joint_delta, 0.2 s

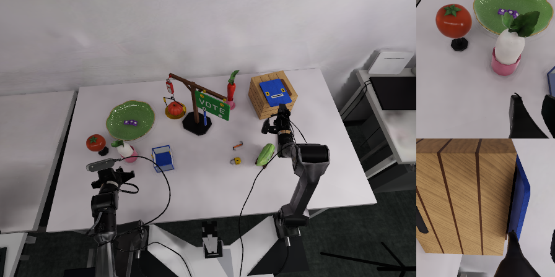R joints -7 110 -39 4 -64 -92, 473 -358 153, 99 -16 -4, 4 1 100, 33. L joints 10 35 -32 6 42 -7, 208 342 204, 73 17 -66, 22 -98 -2, 23. Camera -148 1 1034, 49 -1 -87, -7 -100 -3

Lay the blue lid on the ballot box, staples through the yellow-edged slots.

R501508506506496507499 L500500500500500500501
